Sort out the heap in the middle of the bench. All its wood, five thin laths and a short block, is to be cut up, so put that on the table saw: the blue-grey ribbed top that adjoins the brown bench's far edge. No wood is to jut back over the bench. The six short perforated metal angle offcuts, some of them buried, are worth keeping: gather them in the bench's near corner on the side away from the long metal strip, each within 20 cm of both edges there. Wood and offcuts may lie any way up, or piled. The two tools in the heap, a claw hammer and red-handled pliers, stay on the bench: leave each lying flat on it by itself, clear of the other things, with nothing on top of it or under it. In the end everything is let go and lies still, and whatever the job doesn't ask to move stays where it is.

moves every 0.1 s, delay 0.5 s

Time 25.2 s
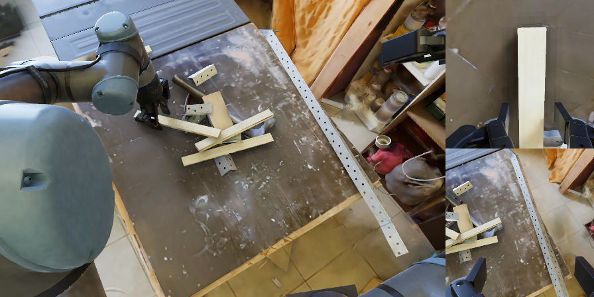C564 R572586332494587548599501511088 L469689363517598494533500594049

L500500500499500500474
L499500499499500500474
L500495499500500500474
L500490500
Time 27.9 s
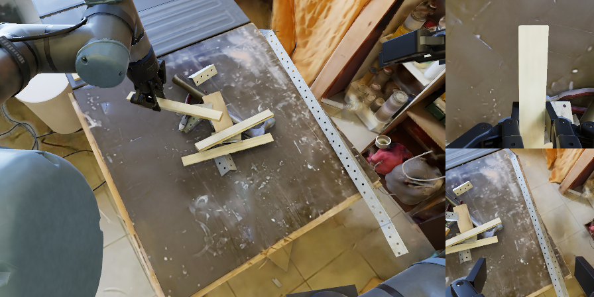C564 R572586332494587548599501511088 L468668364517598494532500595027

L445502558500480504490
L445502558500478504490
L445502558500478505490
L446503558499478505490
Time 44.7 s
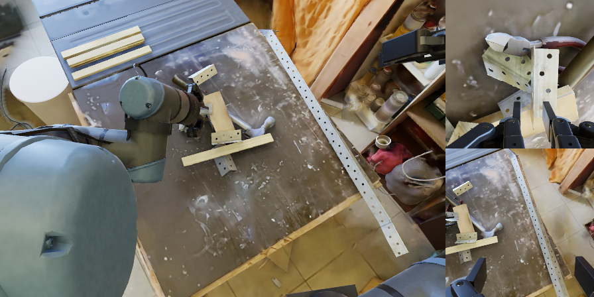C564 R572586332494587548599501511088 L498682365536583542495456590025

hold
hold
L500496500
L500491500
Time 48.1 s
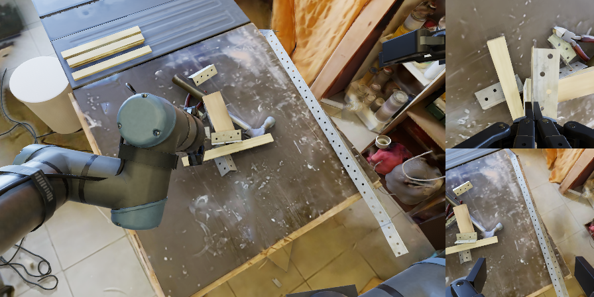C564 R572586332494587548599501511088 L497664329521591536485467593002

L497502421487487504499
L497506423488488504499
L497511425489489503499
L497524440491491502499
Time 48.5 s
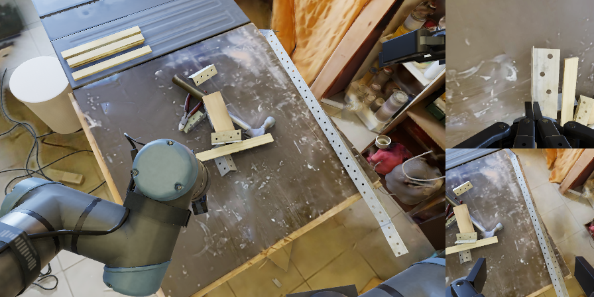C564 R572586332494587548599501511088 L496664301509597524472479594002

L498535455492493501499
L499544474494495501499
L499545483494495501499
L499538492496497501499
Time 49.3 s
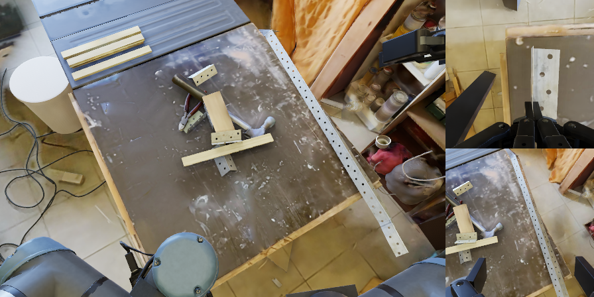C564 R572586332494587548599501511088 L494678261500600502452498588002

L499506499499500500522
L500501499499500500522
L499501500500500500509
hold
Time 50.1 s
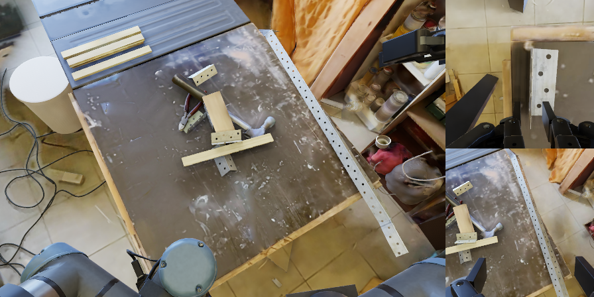C564 R572586332494587548599501511088 L494688260500600500450500587024

L500487499
L501467502499502499500
L501452504498504499500
L503449523498506498500
L504458538498506498500
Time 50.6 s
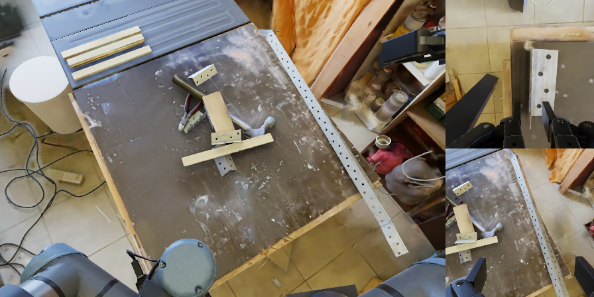C564 R572586332494587548599501511088 L494688260500600500451500587024

L505478559497507497530
L506490567496507498530
L506501574496508498529
L507500576496508498516
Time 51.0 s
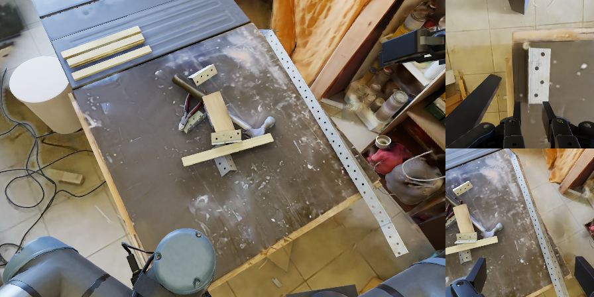C564 R572586332494587548599501511088 L494674262501600498454502589024

L507501575496509497500
L507501575495509497500
L506501574496509498500
L506501575496509498500
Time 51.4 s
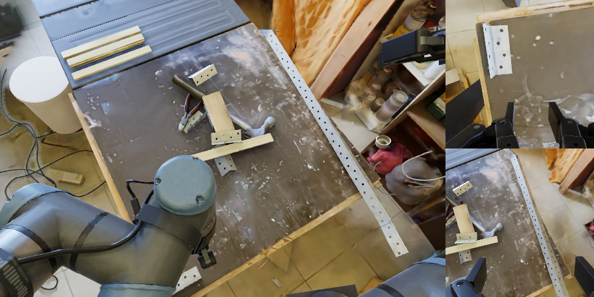C564 R572586332494587548599501511088 L496669285503600493462507592050

L506501574496508498500
L506502574496507498500
L506502568496506499500
L505502562497505499500
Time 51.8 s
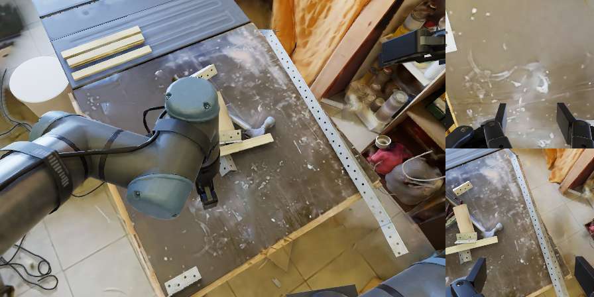C564 R572586332494587548599501511088 L498669308505599488472513595054

L504501544498504500500
L502501530
L501500513
L501500506
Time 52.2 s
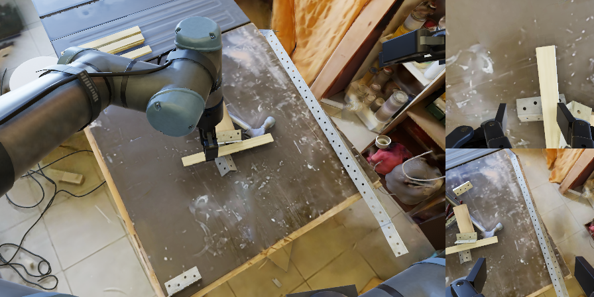C564 R572586332494587548599501511088 L500669338506598482482519597054

hold
hold
hold
L501506500
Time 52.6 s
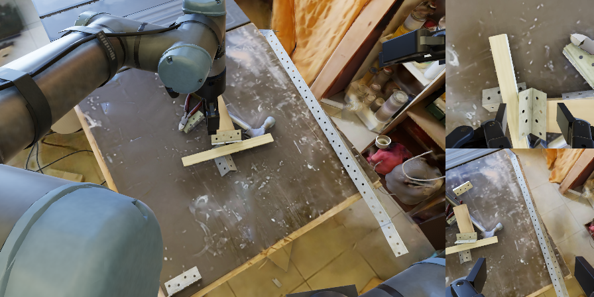C564 R572586332494587548599501511088 L501670350505598480485521597054

L501512498
L502526495
L502535492
L502536492
L502530493
L502521495
L502516495
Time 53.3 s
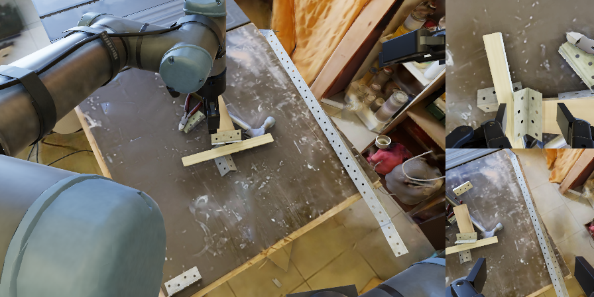C564 R572586332494587548599501511088 L502672350505598480485520597054

L501508497
L500504498
L500501499499500500460
L500501499499500500460
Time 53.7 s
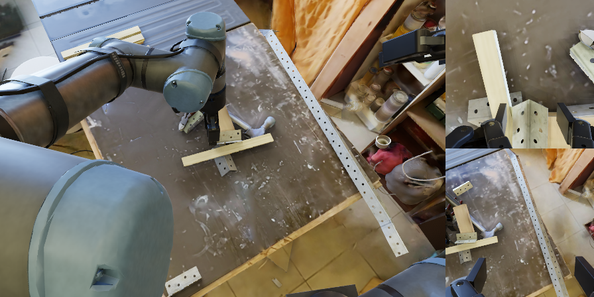C564 R572586332494587548599501511088 L502684348505598480486520597054

L500501499500500500460
L500500500500500500460
L500500500500500500460
L500500500500500500460
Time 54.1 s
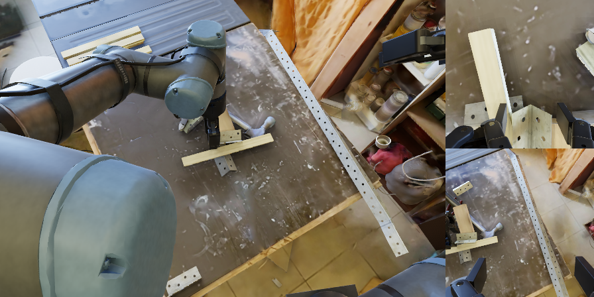C564 R572586332494587548599501511088 L502686347505598480485520597053

L500496500
L500491500
L500479499
L500470500
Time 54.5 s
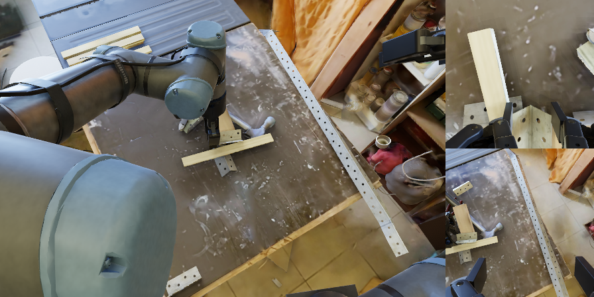C564 R572586332494587548599501511088 L502687347505598480486521597041

L500463501
L500462501
L501469501
L500478500
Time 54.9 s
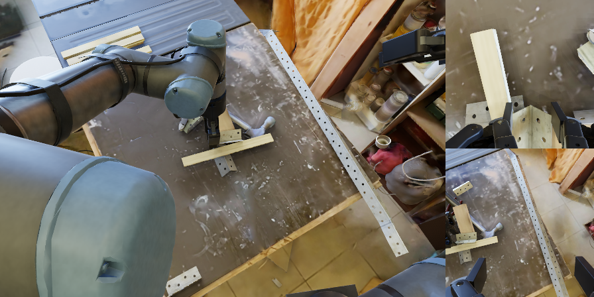C564 R572586332494587548599501511088 L502684347505598480486521597041

L500490500
L500495500
L500498501
L500498501
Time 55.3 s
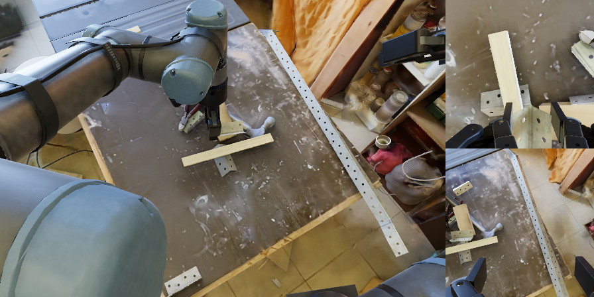C564 R572586332494587548599501511088 L502672347505598480486521597041

hold
hold
hold
L500500493
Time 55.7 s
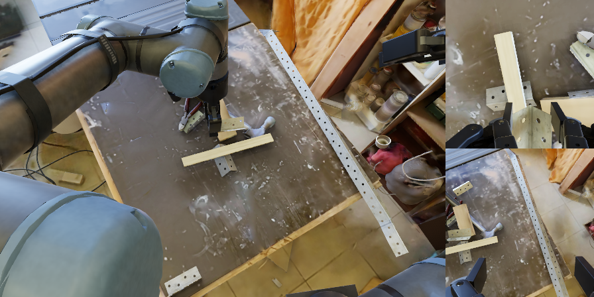C564 R572586332494587548599501511088 L502670347505598480486521597041

L500500486500499500490
L499500466501497501490
L498500452502495501490
L497500434504493501490
L497500428505492501490
L497501422505490502490
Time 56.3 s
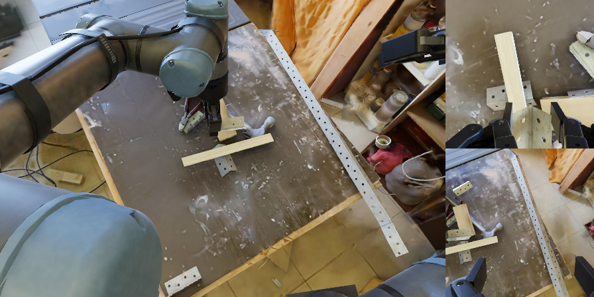C564 R572586332494587548599501511088 L502669346505598480485520597041

L497501423505490502490
L497501422506489503490
L497500422506489503490
L497501422505489503490
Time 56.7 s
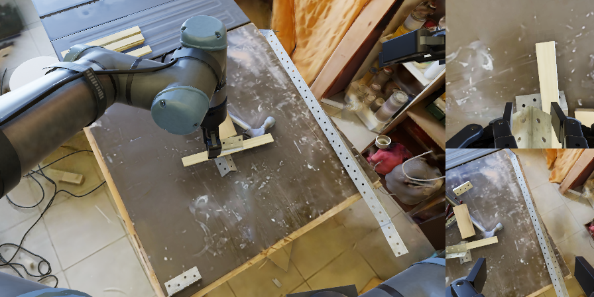C564 R572586332494587548599501511088 L501669325505599485477516596041

L496502423505490502490
L497514433504492502490
L497525444504493502490
L498537465502494502490
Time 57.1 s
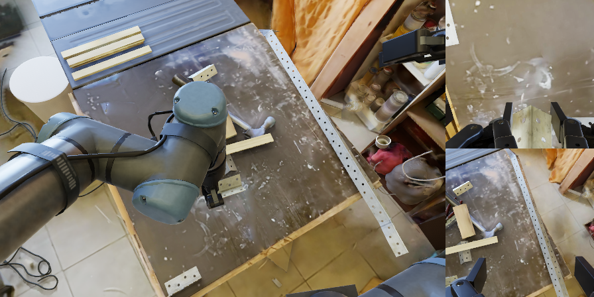C564 R572586332494587548599501511088 L500669297503600492464508593041

L498539477502495502490
L499535490
L499529494
L500520498
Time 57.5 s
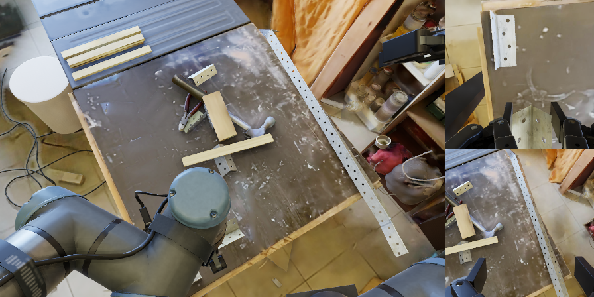C564 R572586332494587548599501511088 L499671275502600498455503589041

L499517498
L500509498500500500514
L499506498500500500511
L500502499500500500511
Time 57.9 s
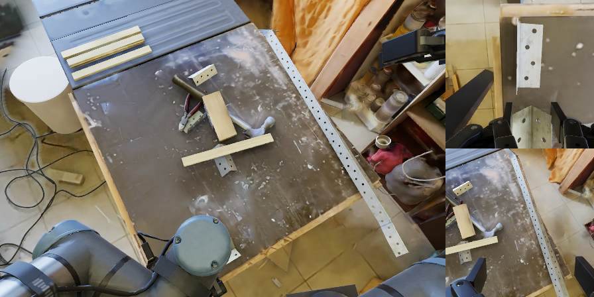C564 R572586332494587548599501511088 L499685267500600500450500587041

L499502499499500500507
hold
hold
hold
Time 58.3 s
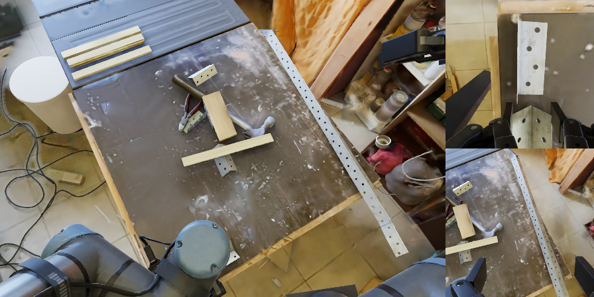C564 R572586332494587548599501511088 L499689267500600500450500587045

hold
L500493500
L500485500
L501465504501502500500
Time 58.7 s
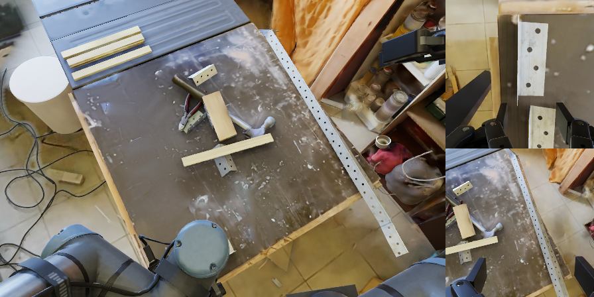C564 R572586332494587548599501511088 L498689267500600500450500587052

L501452507501503500500
L501454528501504500500
L500468546500504500500
L500487568500505500500
L501495574500506500500
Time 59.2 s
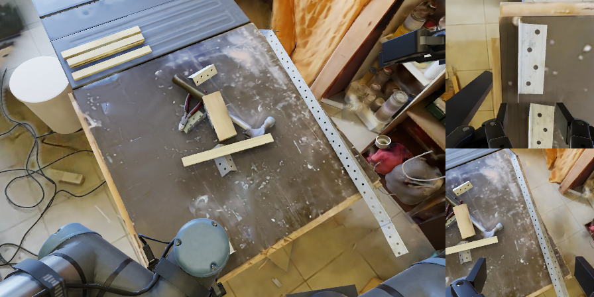C564 R572586332494587548599501511088 L498685267500600499450500587052

L501502579500506500500
L501501578500506500500
L500502578499506500500
L500502578499506500500
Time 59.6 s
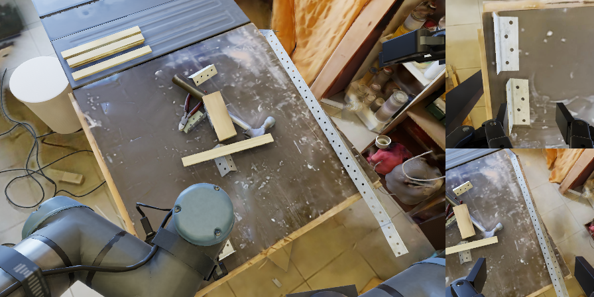C564 R572586332494587548599501511088 L499671281500600500455500589052

L500502572499505500500
L501502566500504500500
L501501547
L500501532
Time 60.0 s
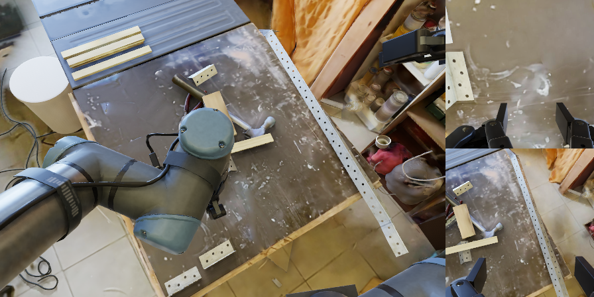C564 R572586332494587548599501511088 L499672309500600500462500593052

L499501513
L499500506
hold
hold
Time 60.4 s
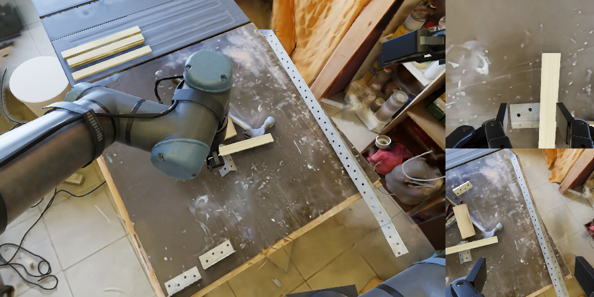C564 R572586332494587548599501511088 L500672333500600500467500595052

hold
L499506500
L499512500
L499527500
